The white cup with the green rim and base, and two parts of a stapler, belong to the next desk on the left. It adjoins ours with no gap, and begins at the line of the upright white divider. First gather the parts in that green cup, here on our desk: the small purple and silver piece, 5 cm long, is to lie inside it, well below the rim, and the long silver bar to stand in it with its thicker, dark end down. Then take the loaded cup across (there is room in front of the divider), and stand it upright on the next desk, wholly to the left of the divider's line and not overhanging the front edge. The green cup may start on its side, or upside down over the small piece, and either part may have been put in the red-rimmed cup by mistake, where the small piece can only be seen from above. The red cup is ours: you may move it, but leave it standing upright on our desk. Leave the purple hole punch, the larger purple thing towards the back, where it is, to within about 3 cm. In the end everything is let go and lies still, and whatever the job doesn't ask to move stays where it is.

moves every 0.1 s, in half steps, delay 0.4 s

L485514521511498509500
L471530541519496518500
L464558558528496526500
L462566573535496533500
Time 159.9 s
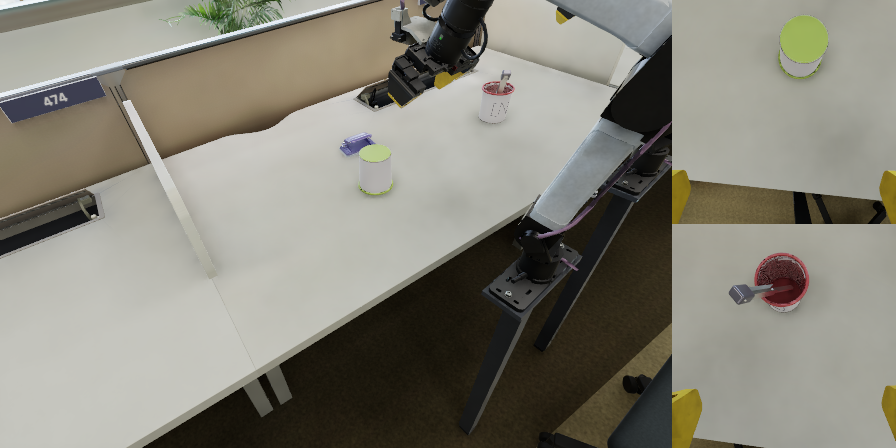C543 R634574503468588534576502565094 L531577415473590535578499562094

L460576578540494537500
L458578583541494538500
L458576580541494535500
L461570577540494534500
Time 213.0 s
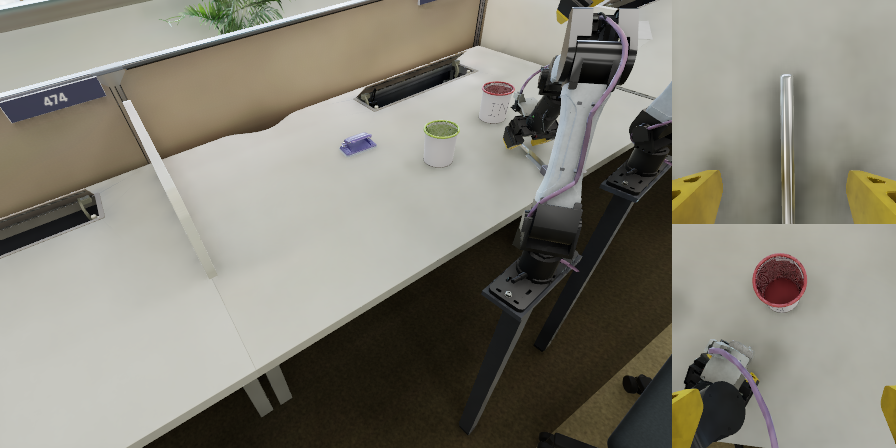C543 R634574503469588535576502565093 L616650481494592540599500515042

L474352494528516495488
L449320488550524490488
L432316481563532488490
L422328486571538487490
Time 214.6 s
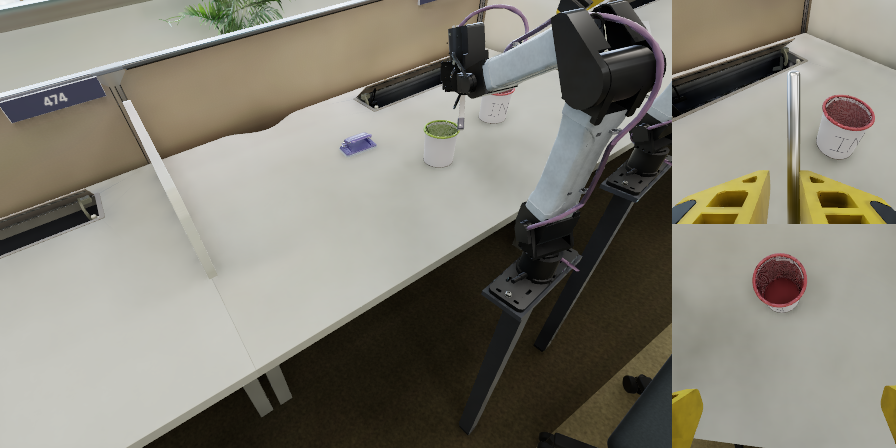C543 R634574503469588535576502565093 L566595488526525593597492475014

L517440499519512503490
L514448499517510501490
L513450498514510502490
L511454499514508502490
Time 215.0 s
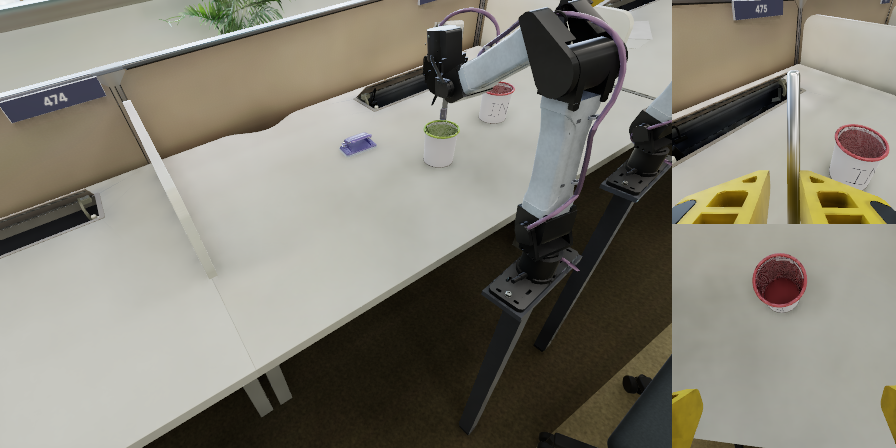C543 R634574503469588535576502565093 L563591492532515594595496469014

L507466498510506501490
L504478495506502500490
L501488496
L500492497
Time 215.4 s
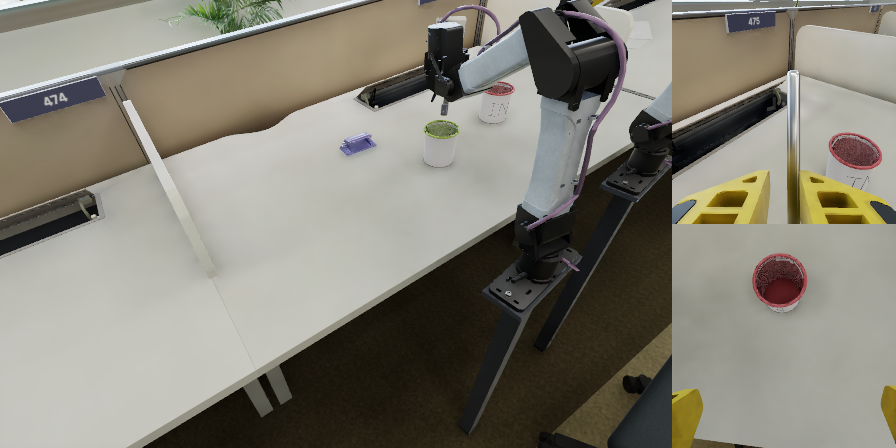C543 R634574503469588535576502565093 L564587493535511593594498465014

L500494497
L498496499
hold
hold
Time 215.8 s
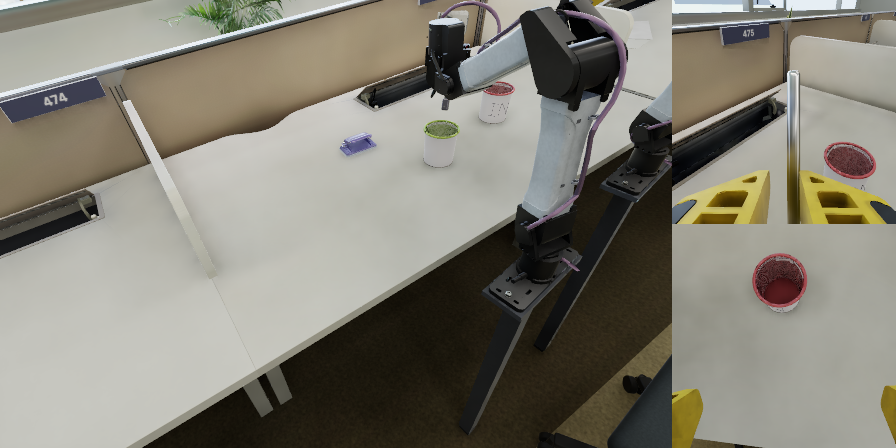C543 R634574503469588535576502565093 L565585493536508593593498464014

hold
hold
hold
hold
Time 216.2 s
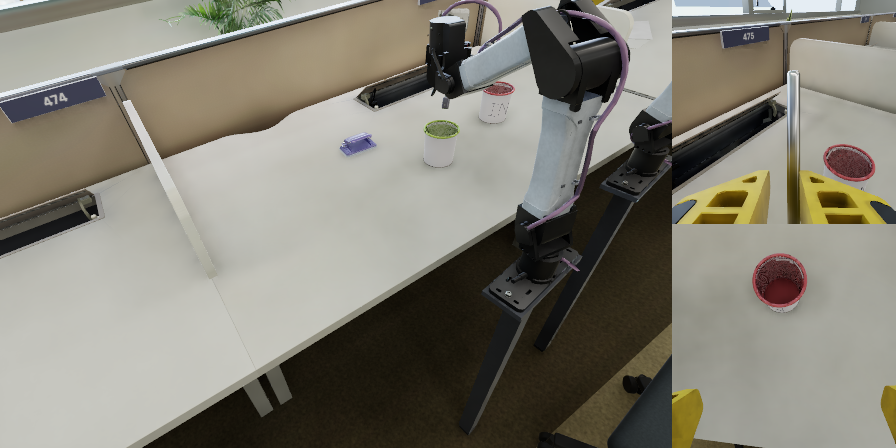C543 R634574503469588535576502565093 L565584492536508593593499464014

hold
L497518497502500501490
L497534495505500504490
L496558492505500504490
L498584490
L496598492
L495602490
L495590488
L497578485
L500572482
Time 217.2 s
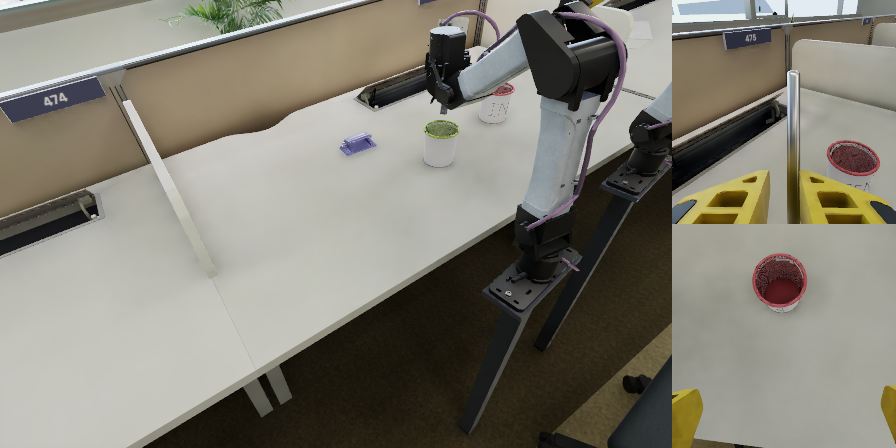C543 R634574503469588535576502565093 L564591491535506593594500465014

L501572480503506503490
L501582480498504499490
L501586480494504498490
L504568483494504498490
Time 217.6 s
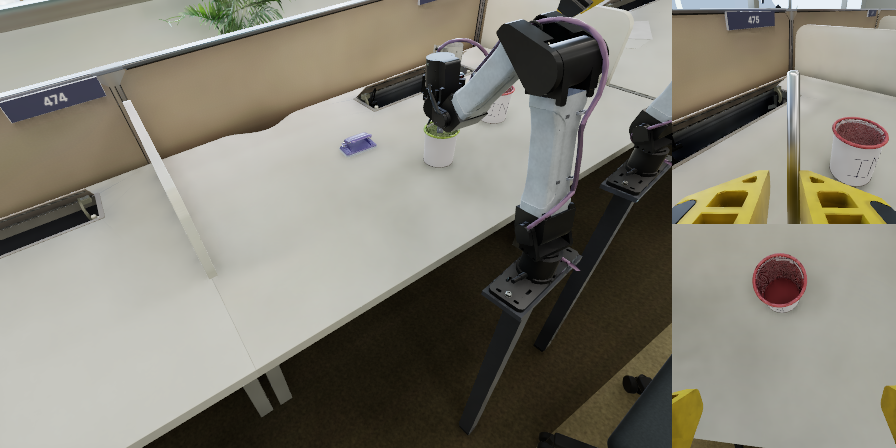C543 R634574503469588535576502565094 L563601489534506594594500466014

L506544487
L508528491
L509528492
L509532492
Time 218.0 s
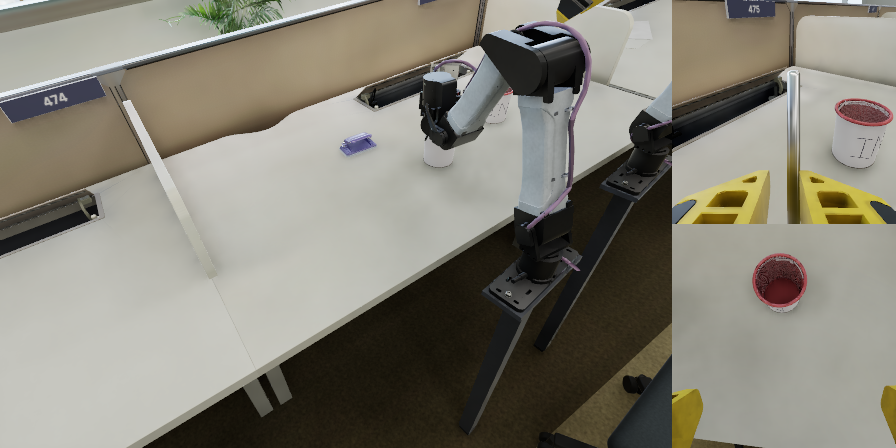C543 R634574503469588535576502565093 L561610487534507594594499466014

L509534492496504499490
L508530494494504498490
L505522494
L503508497
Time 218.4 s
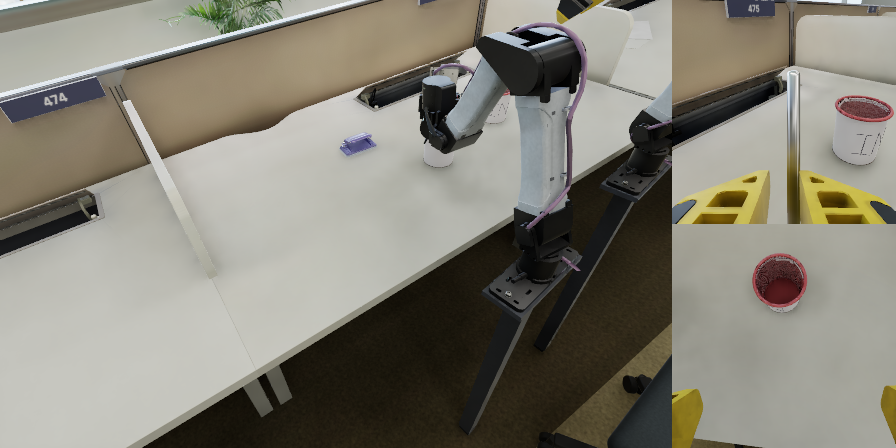C543 R634574503469588535576502565094 L561610487534506594594500466014

hold
hold
hold
L501502498500500500533
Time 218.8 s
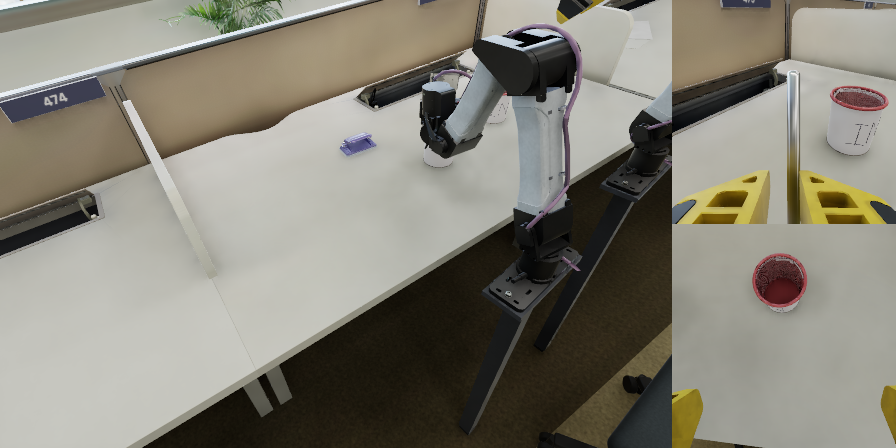C543 R634574503469588535576502565094 L563614486536507593593498464014

L503502500500502500533
L496496473497502500524
L487492447496504499500
L467488412490494499500
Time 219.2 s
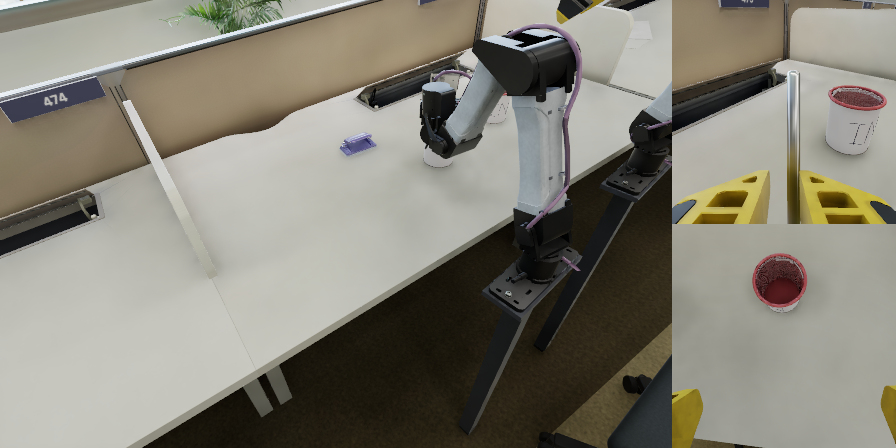C543 R634574503469588535576502565094 L563614485536507593593498464021

L456472391489486501500
L468502389475466505540
L486546396459450508540
L504580409449444504531
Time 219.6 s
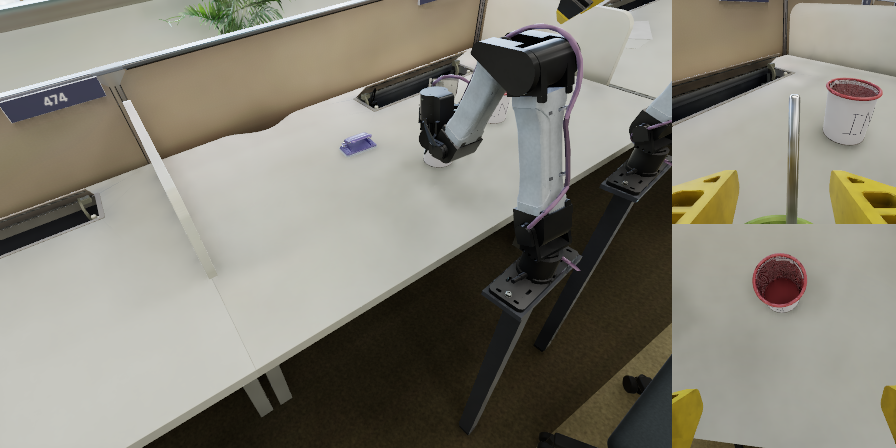C543 R634574503469588535576502565094 L560615478535510593594496465045

L506590419446442504511
L508570438459454505506
L510550451471466504500
L502532470480476502500
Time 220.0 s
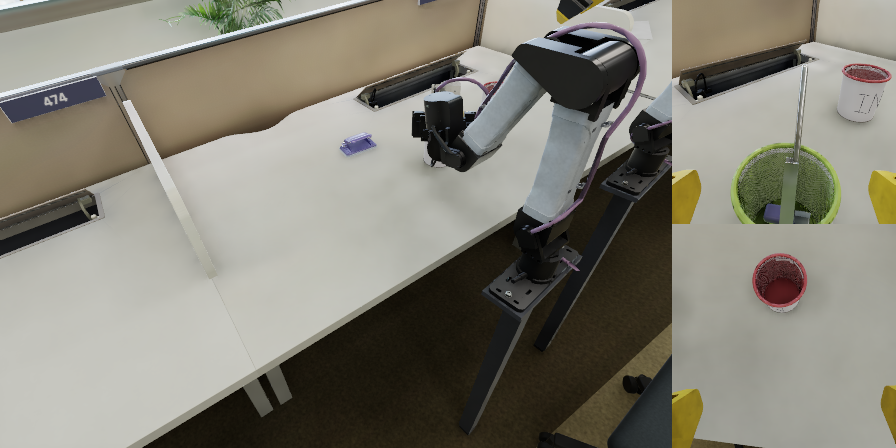C543 R634574503469588535576502565094 L557615460516521596599497484089

L496520483486484501500
L494512492490490499500
L497508495493492499500
L500504497496496499500
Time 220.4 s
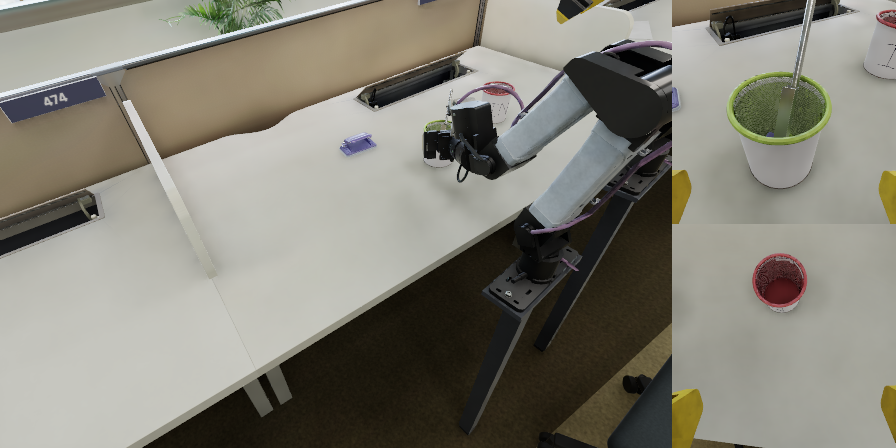C543 R634574503469588535576502565094 L560623453499536593600499501094

hold
hold
hold
hold
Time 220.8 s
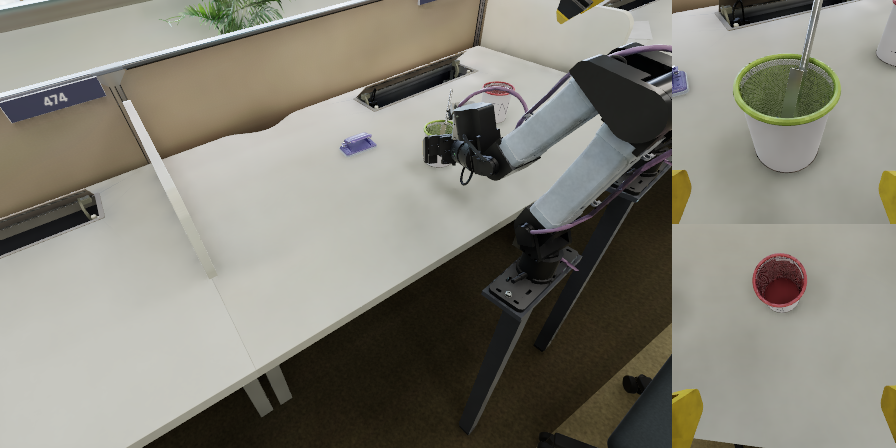C543 R634574503469588535576502565094 L559625452496539592600500504094

hold
hold
L500496503
L500496503
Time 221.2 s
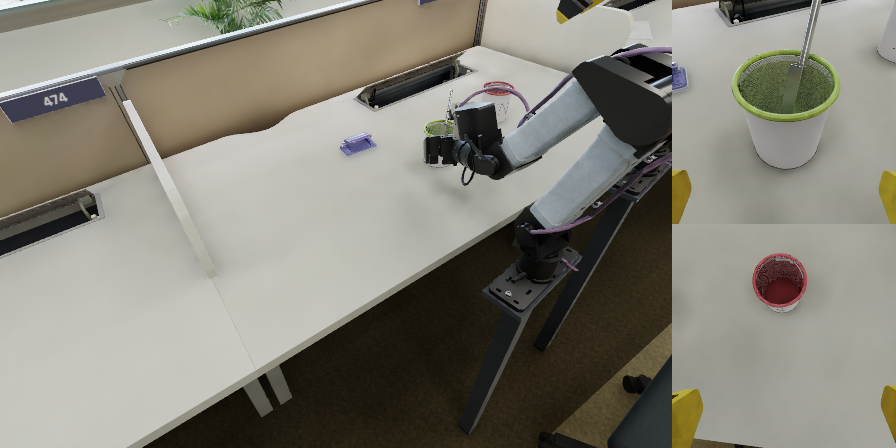C543 R634574503469588535576502565094 L559625451496540592600500505094

L499496502
L499496502
L499496502
L499496502
L499496502
L499496502
L499496502
L499496502
hold
L495504522506498502500
L491512542509496505500
L492530556507496504500
L492532559506496502500
L491516563507498504500
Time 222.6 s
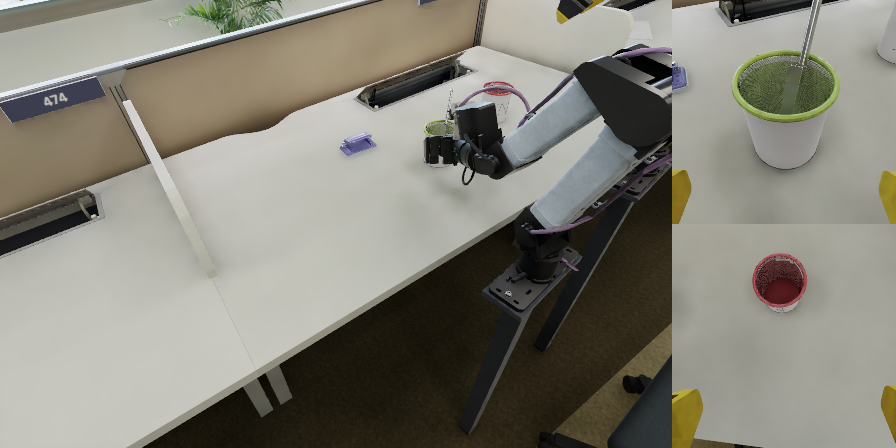C543 R634574503469588535576502565094 L559625452496539592600499505094

L491508563507498504500
L492498556506498502500
L495500546
L497500537
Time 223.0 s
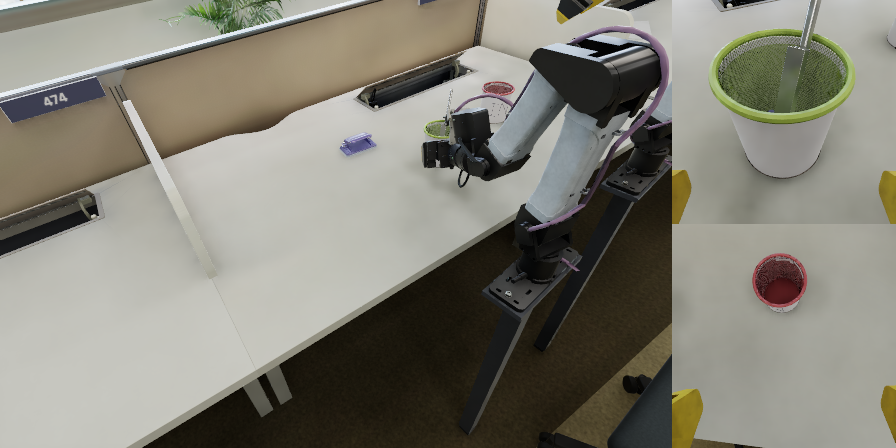C543 R634574503469588535576502565094 L559633460496542590600498505094

L497504534
L497504534
L499506536
L500512521
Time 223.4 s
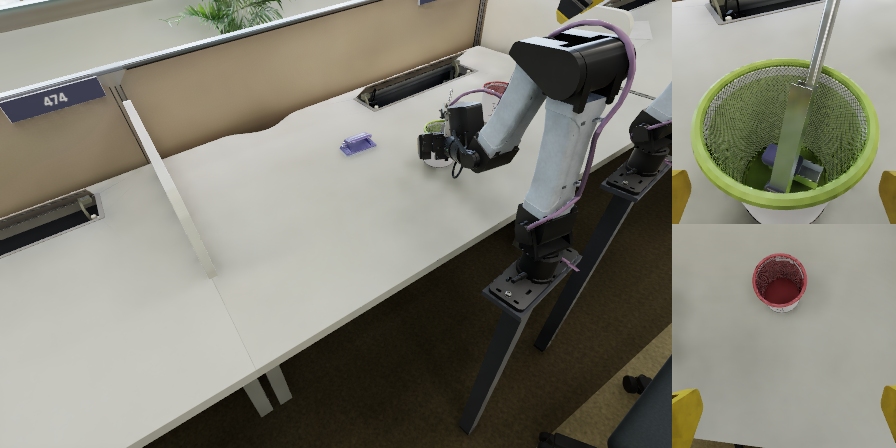C543 R634574503469588535576502565094 L558632469495539592600500505094

L502522507494500498500
L501528496493500496500
L502528494493500496500
L502524494494500498500
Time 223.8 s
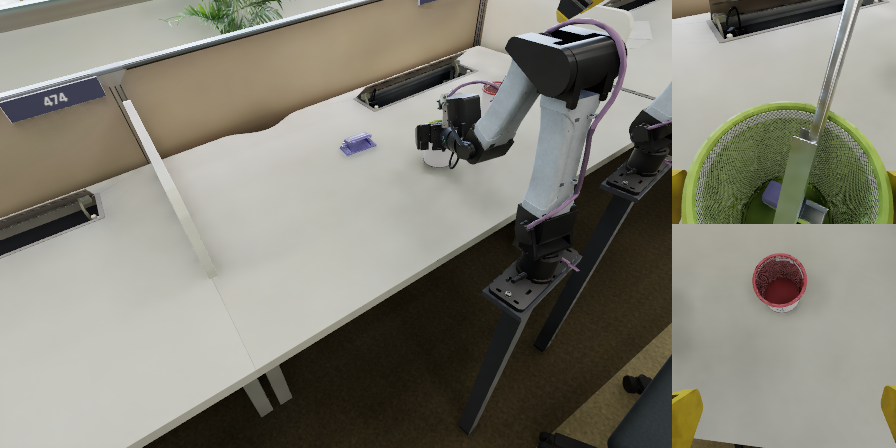C543 R634574503469588535576502565094 L558629475495537593600501505094

L502524494494500498500
L501520496
L501514496
L501508496
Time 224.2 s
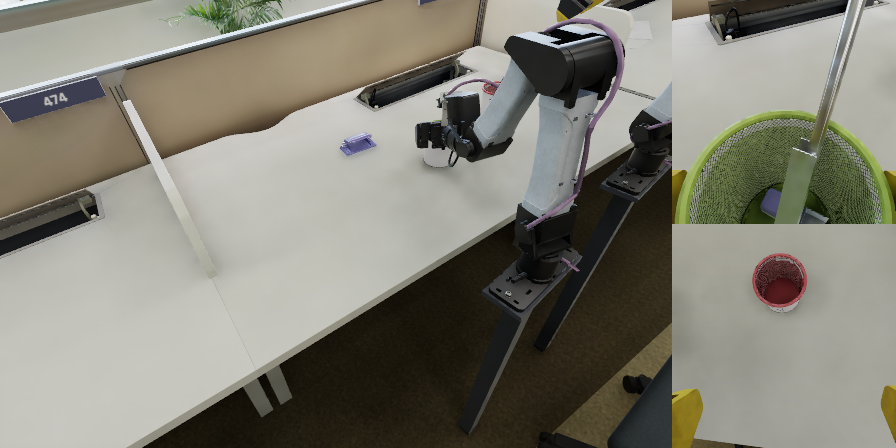C543 R634574503469588535576502565094 L558629475495537593600500505094

L501504496
L501504496
L501504496
L500504497
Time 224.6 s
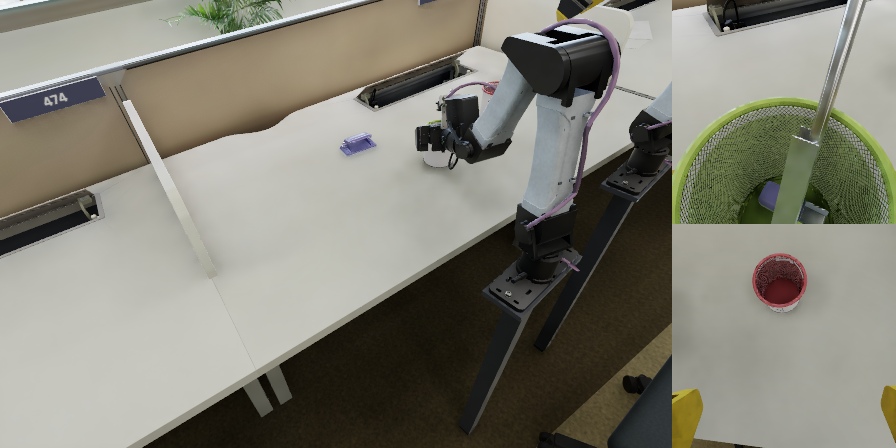C543 R634574503469588535576502565094 L558631475495539592600500505094

hold
hold
hold
hold
L501506498497500500469
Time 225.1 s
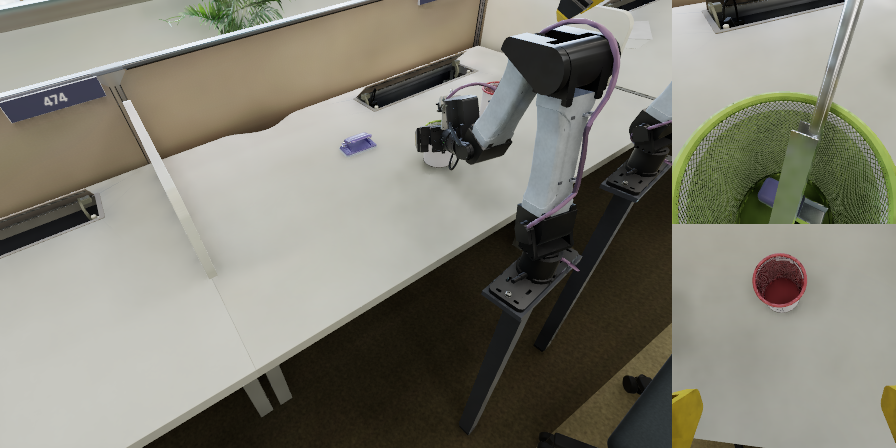C543 R634574503469588535576502565094 L558632475495540592600499505094

L502512494494500498469
L502488491491500498476
L502466488488498495476
L486432470490490497476
L468400460497482500490
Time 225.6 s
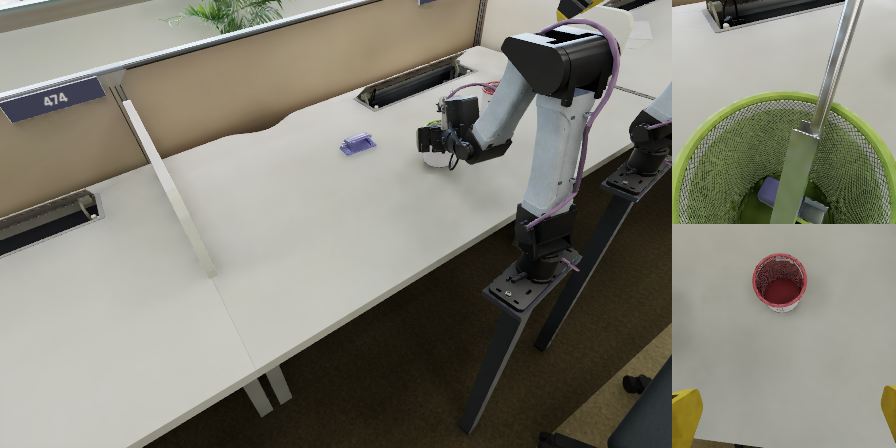C543 R634574503469588535576502565094 L558632475495540592600499505088

L445398438506472502490
L422418415509462505490
L416454395505456504490
L420482384500454500490
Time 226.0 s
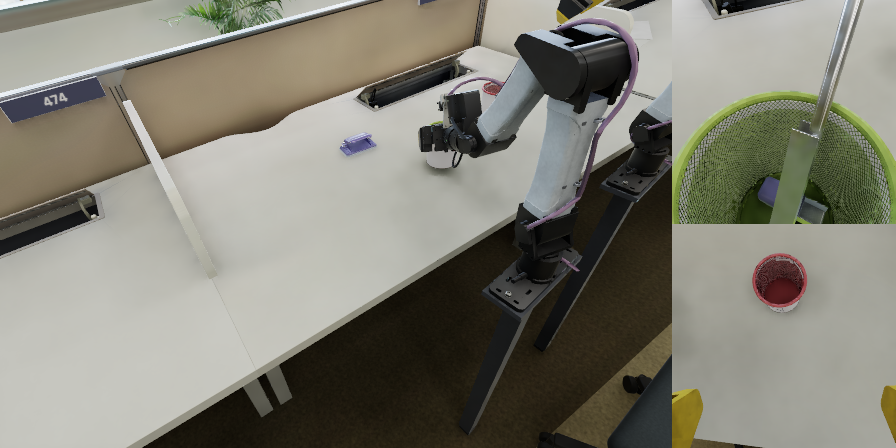C543 R634574503469588535576502565094 L558628470495546589600497507088

L420482387500454500490
L416472392503454503490
L412468396506452505490
L412470396506452505490
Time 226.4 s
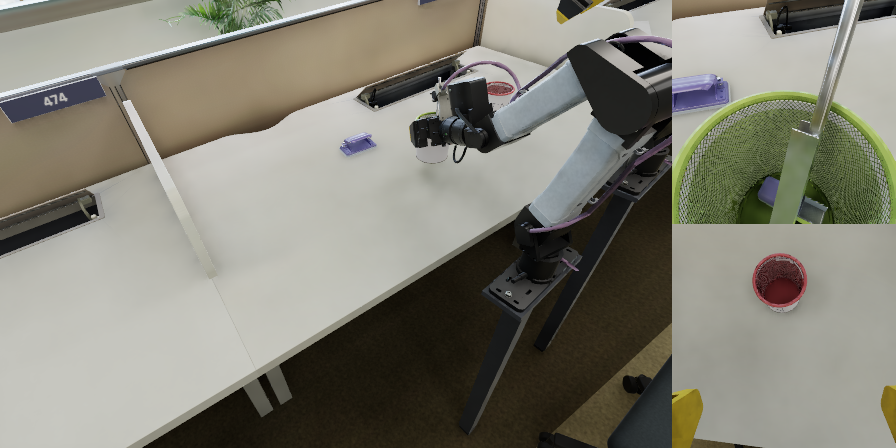C543 R634574503469588535576502565094 L546619455475543587596499528088

L408472398506452505490
L405472398506450505490
L403470401506448508490
L404468403506448508490
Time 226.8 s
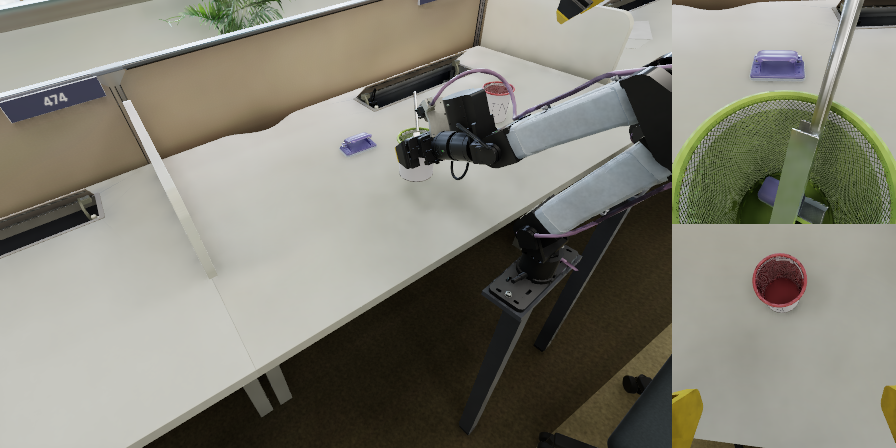C543 R634574503469588535576502565094 L532617437453543577585499552088

L400468402507448511490
L396466403507448511490
L389460405505448515490
L383442409507448519490
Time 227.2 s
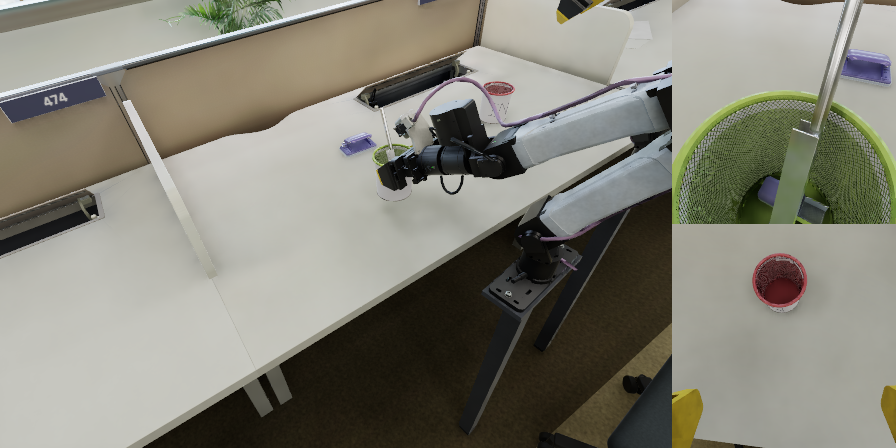C543 R634574503469588535576502565094 L516617421434543561567499574088

L375428409508446525490
L372424410508446528490
L372430407506446526490
L373436405505446525490
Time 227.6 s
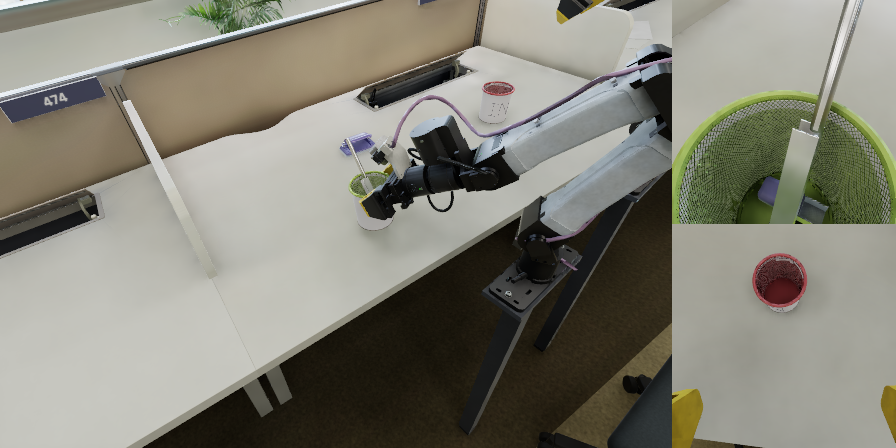C543 R634574503469588535576502565094 L503623404422549539544499590088

L373438402503446524490
L374440401502446523490
L377442401502446523490
L378444399500446521490
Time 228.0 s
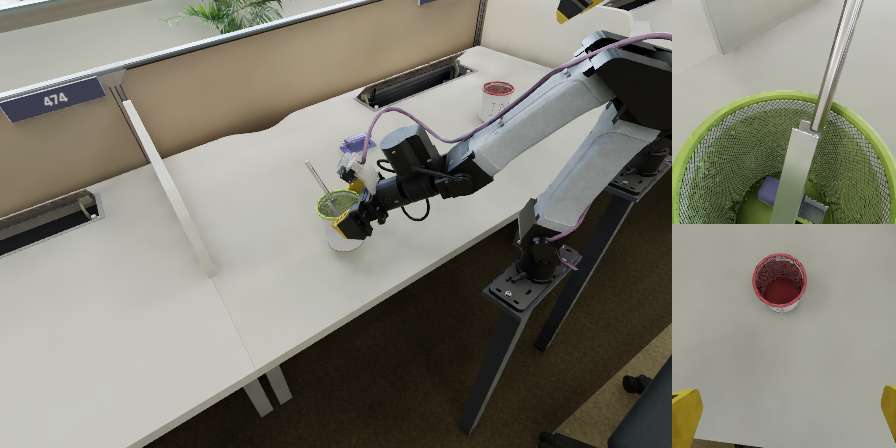C543 R634574503469588535576502565094 L485622389414549516518500598088

L380450400499446520490
L381454399500448518490
L385460397500448516490
L391468397498448512490
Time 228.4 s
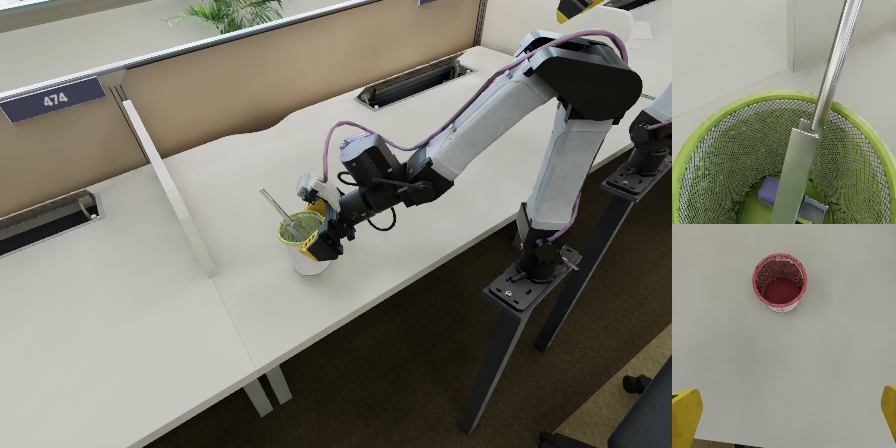C543 R634574503469588535576502565094 L467623375413548493493502600088

L394476399498450509490
L397482399498452506490
L398484400496452505490
L401486397496452505490
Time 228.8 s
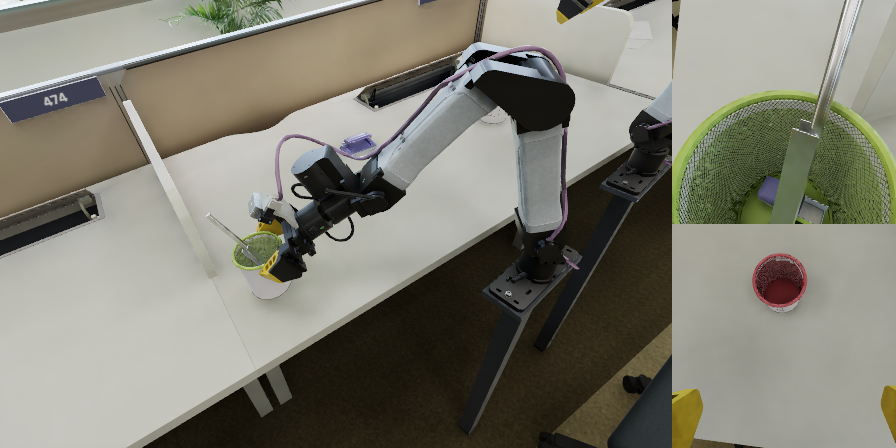C543 R634574503469588535576502565094 L448622361415545472469502595088

L409488407498456506490
L417490416496460507490
L442502435498470509490
L461512454498478509490
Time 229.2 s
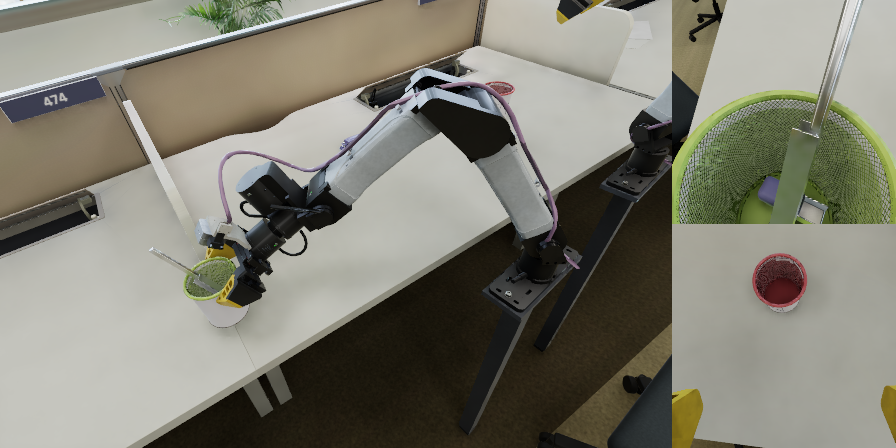C543 R634574503469588535576502565094 L429624348423544454450503587088

L486526470498486506490
L494530476496490505490
L496508480496492507490
L497506482497492503490
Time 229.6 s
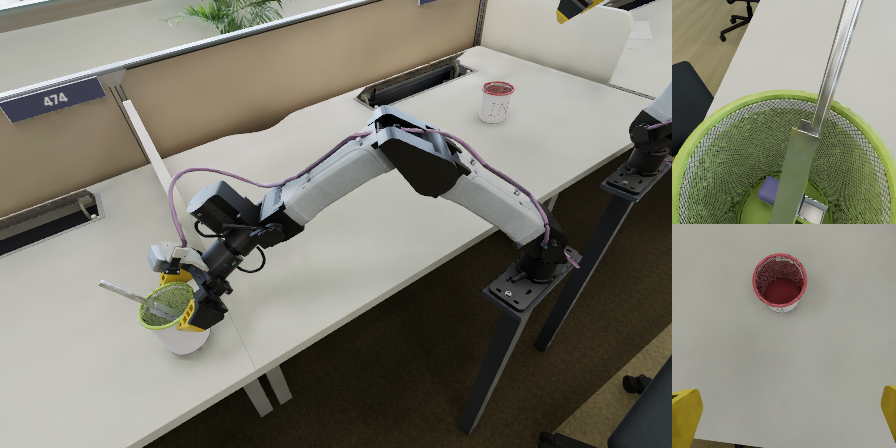C543 R634574503469588535576502565094 L417629339429542444439502579088

L501504483497494500490
L501504483498494499490
L501504483
L501504483
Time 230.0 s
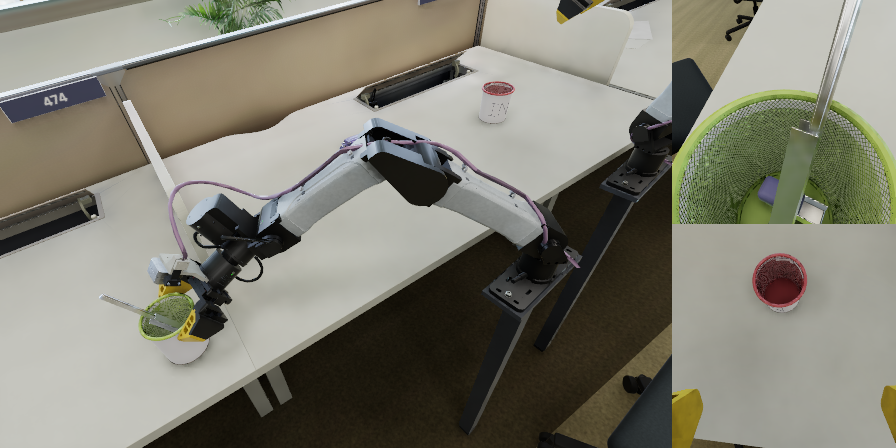C543 R634574503469588535576502565094 L416632338429540442437501578088

L502504486
L503504487
L505504491
L504504495
L503504497
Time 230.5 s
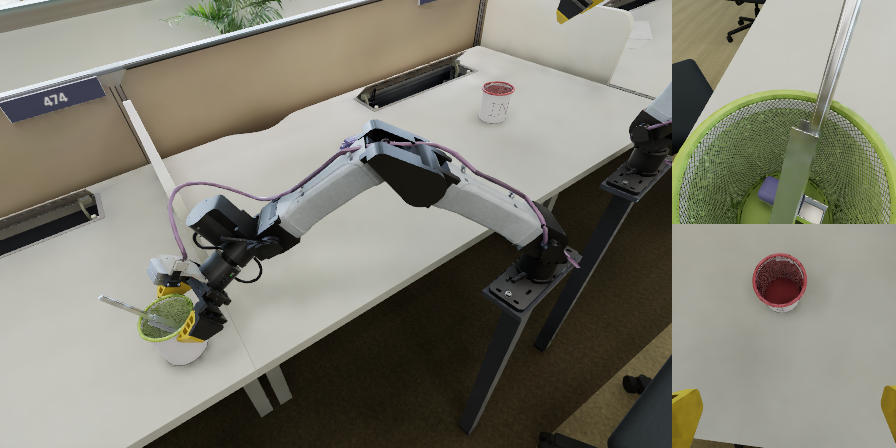C543 R634574503469588535576502565094 L416632338429539441436500577088

L503504497
L501504498
L503504500
L503504500
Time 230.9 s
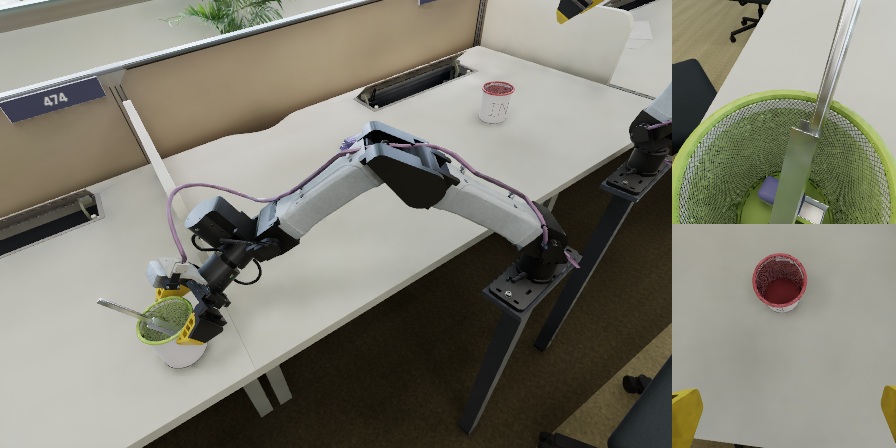C543 R634574503469588535576502565094 L416632337430539440435500576088

L503504500
L503504500
L503504500
L503504500
L503504500
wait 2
L503504500
L503504500
hold
L500502500500500500514
L500498500499500502508
L518500513500498503507
L531496532501498508500
L545476552502498513500
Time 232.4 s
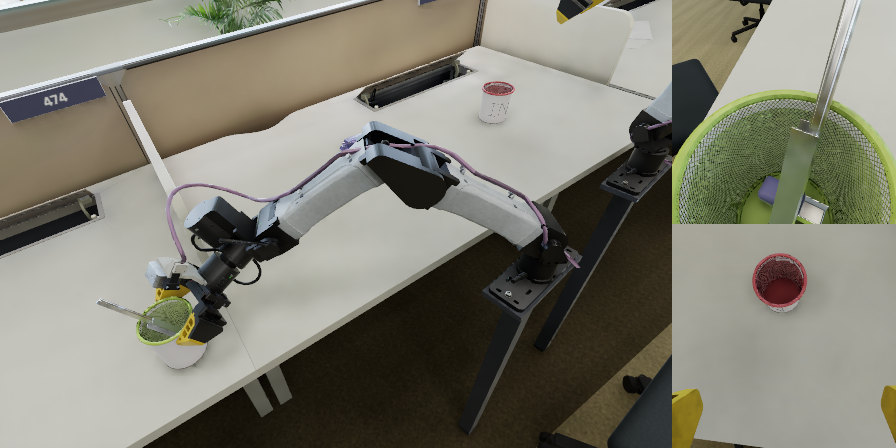C543 R634574503469588535576502565094 L416632336430539440435501576088

L545428564503498521500
L539360583504500529500
L540320595504500535500
L540306589507500535500
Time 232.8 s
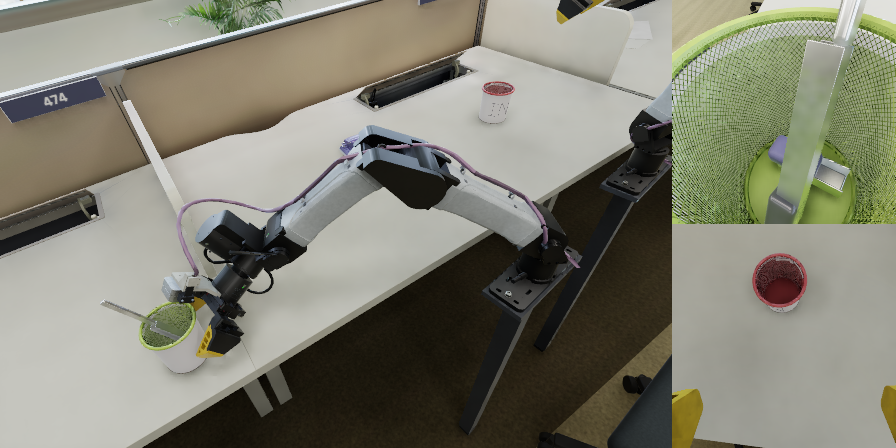C543 R634574503469588535576502565094 L426647336438548438434512574094

L543316579507498529500
L530344560506500526500
L522370548509500523500
L511412533509500521500
